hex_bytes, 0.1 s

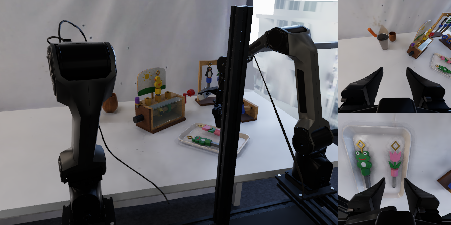R 202 462 988, -2 100 3, 51 -1 86, 47. L -246 291 842, -1 65 76, 100 -1 2, 60. Camera 528, 0 40 92, 100 0 0

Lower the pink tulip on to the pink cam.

7F97FF8717FB809806840800800800800800800653
